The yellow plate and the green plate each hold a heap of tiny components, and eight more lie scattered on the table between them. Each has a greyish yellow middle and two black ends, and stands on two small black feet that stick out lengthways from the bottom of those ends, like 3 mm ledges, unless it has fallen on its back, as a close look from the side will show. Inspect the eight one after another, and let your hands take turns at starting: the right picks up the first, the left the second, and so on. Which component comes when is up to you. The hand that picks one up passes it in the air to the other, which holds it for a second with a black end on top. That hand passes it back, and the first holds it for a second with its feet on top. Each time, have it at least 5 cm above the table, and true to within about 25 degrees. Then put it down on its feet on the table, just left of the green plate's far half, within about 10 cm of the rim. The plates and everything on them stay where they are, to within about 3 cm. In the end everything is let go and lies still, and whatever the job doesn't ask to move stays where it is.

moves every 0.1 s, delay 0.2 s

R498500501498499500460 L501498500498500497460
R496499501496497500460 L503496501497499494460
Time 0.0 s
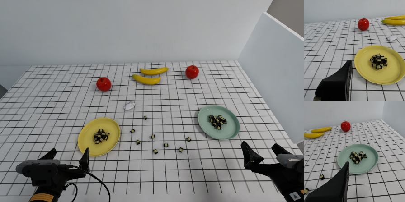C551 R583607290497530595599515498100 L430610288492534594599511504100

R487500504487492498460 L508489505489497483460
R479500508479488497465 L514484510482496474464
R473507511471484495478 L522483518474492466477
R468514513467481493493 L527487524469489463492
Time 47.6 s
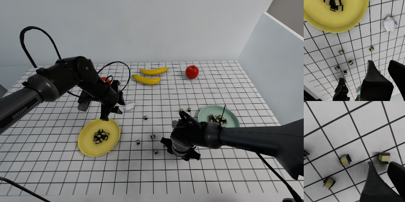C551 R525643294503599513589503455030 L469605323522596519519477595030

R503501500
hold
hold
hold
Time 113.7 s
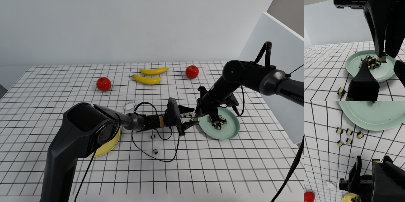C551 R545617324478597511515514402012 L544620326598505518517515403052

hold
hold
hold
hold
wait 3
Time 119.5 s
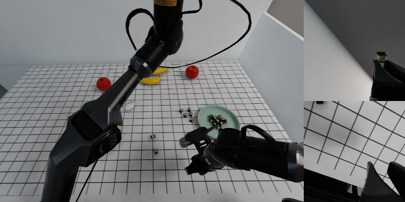C551 R539627280495599512592500540030 L509479328501400503562498422012

L504501500
L503500500
L502500500
hold
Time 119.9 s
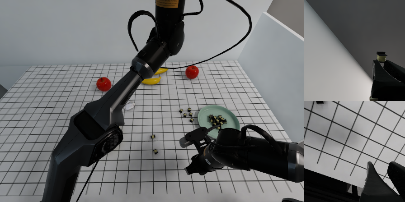C551 R539627280495599512592500540030 L510480328501400503561498421012

L502500501
hold
hold
hold
hold
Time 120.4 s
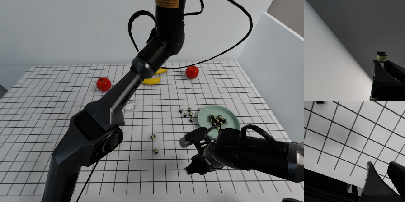C551 R539627280495599512592500540030 L510480328501400503561498421012

hold
L505500504497500502490
L509501508495500504490
L527508523485500514490
L541513536476501523490
L551531542468501532490
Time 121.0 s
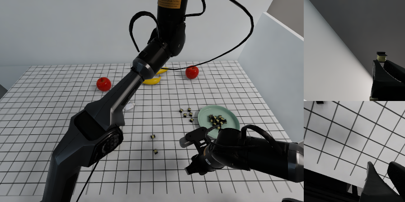C551 R539627280495599512592500540030 L514481331507401510560497420012

L555546543464501536490
L549565535464501538490
L543577527465501538490
L532586517467501536490
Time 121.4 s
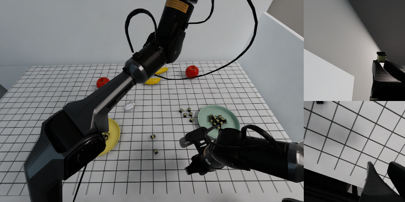C551 R539627280495599512592500540030 L532496346544424548562487422012

L525590509469501535490
L517594502471501533490
L512595498473501532490
L507596493474502532490
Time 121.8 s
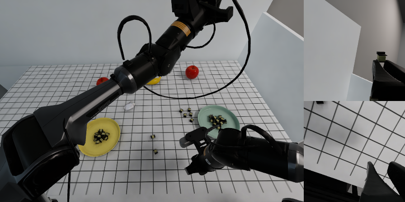C551 R539627280495599512592500540030 L542529351568472568566483427012

L504595491474502531490
L500594488474502530490
L499594486475502530490
L498599486474502531490
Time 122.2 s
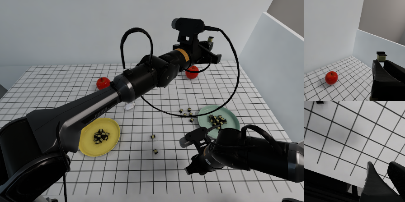C551 R539627280495599512592500540030 L544562348571521567571486431012

L498603486473502533490
L496599484474502533490
L495595483474502532490
L489590479475502532490
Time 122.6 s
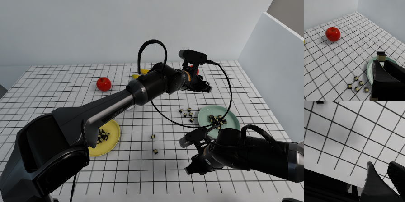C551 R539627280495599512592500540030 L542601341552571548574492433012

L484587476475502532490
L482576476479502528490
L483567478482502524490
L490550488490502514490
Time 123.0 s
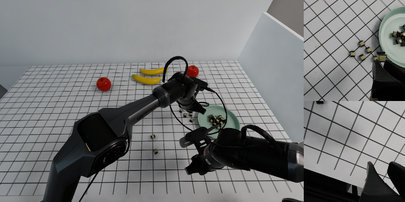C551 R539627280495599512592500540030 L538628334525594525574498433012

L496537496496501507490
L501520503
L503510505
L504504505502501498490
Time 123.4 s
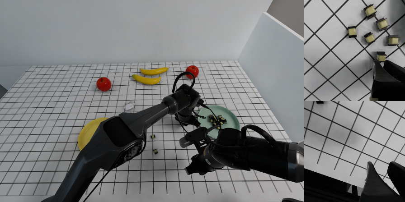C551 R539627280495599513592500540030 L534643329511598514574501432012

L504504505
L504504504
L503504504
L503504504
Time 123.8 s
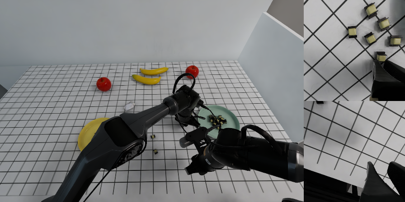C551 R539627280495599513592500540030 L534643330512598514574501432012

L503504504
L503504504
L501504502
L500503502
L500503501
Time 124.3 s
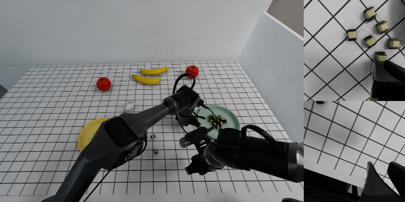C551 R539627280495599513592500540030 L535643330513598515573501432012

L499503501
L499503501
L499503501
L499502501
L499502500
L499502500
L499502500
L499502500
L499502499
L499502499
L499502499500500500514
L499502499500500500513
L499502499500500500509
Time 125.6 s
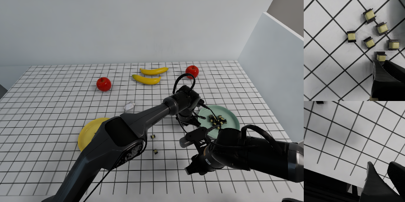C551 R539627280495599513592500540030 L536643331514598516573501432014

L498501499
L498501499
L498501499
R495501502 L498495499
R490502504 L498489499
R470506512499498499500 L487471501498491498500
R450509520499496499500 L476452504497482496500
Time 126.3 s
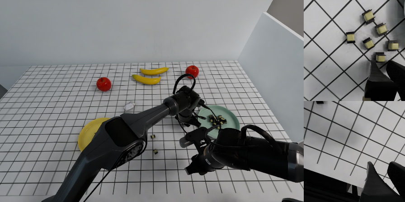C551 R537627281495599512591499541030 L536643331514598516573501432023

R434513527500494500500 L456442507494466493507
R427517528500494501500 L445436508492453490507
R432518525501495502500 L438441503490445488500
R440517521501496503500 L435448498489443488500
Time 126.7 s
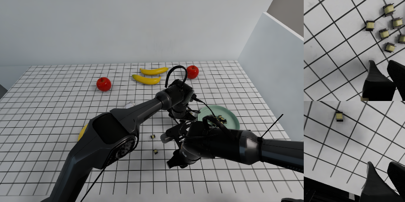C551 R520631288495599511589499546030 L523634332512598514590495456030

R460512513501498502500 L436452492490442488500
R475507508 L439454489491442488500
R488503503 L441455490493442487500
R494501502 L443455491494442486500
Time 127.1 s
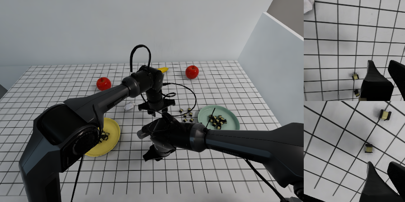C551 R505636293493599512587500549030 L499623330512599509597486522030

R497501501 L445457492496442485500
R497501501 L445458492496441485500
R498501500 L453463492498448486500
R498500500 L461466492499455487500
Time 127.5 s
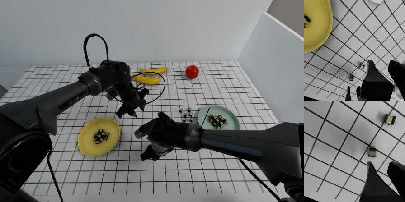C551 R504636294493599512587501549030 L479614326517598510560481577030

L476473495501470490500
L488478497502481493500
L497481499503491496500
L501483499504496497500
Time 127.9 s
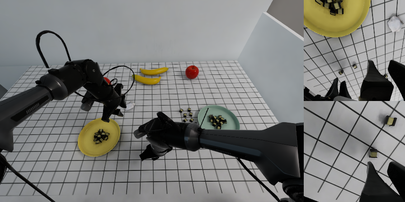C551 R503636294492599512587501549030 L468609323520597515522481596030

L502483499504498497500
L502484499504499497500
L503484500504499497500
L503484500504499498500
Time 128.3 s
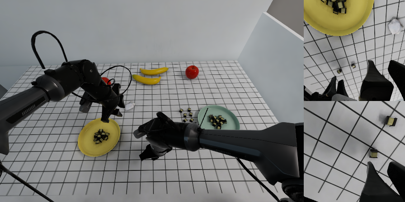C551 R503636294492599512587501549030 L468609323521597515521481596030

L502487500503499498500
L501491501
L501495501
L501497501
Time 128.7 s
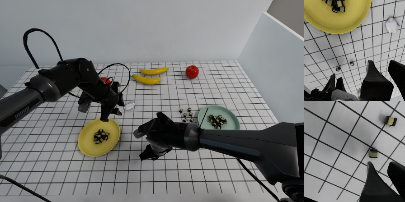C551 R503636294492599512587501549030 L468606323522596518519478596030

L500498501
L500498500
hold
hold
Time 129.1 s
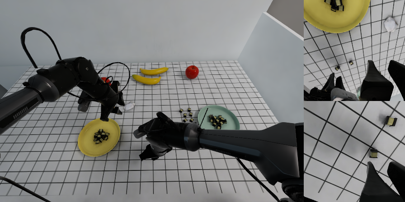C551 R503636294492599512587501549030 L468605323523596519519477595030

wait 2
R499505501
R499510501500501500500
R499516501500503500500
R499521502500504501500
R499518501500503501500
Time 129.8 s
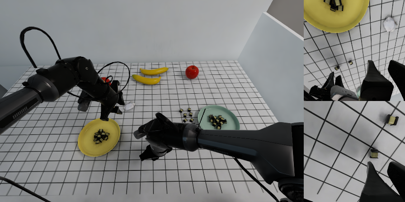C551 R503639294493599512588500548030 L468605323523596519519477595030

R501513500
R502508500
R503505500
R503504499
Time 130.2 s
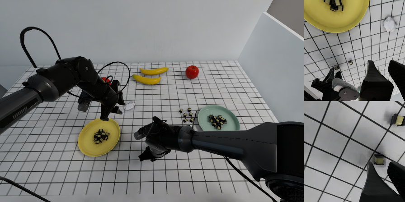C551 R502643294492599512589501546030 L468605323523596519519477595030

R504504499
R504504499
R503503499
R502502500
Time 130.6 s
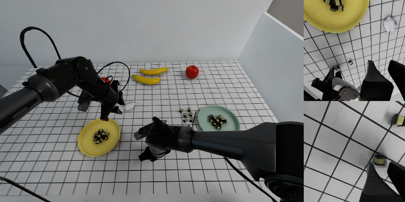C551 R502643294493599512589501546030 L468605323523596519519477595030

hold
hold
R501500500500500500470
R500500500500500500470
